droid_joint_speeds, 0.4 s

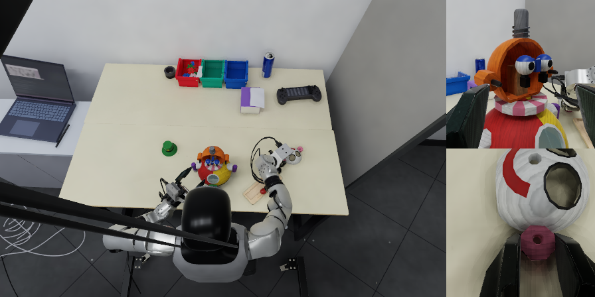R joints -51 -32 38 39 94 3 -69, 383 -279 11, 40 -59 -70, -83 -56 0, 24. L joints -13 66 -58 -22 -36 -49 14, 241 73 183, 69 -66 30, -69 -72 0, 65. Camera -110 -47 1058, 47 3 -88, 2 -100 -2

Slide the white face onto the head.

[0.01, -0.12, -0.05, -0.26, 0.06, 0.07, -0.17, 1.00, 0.00, 0.00, 0.00, 0.00, 0.00, 0.00, 0.00, 0.23]
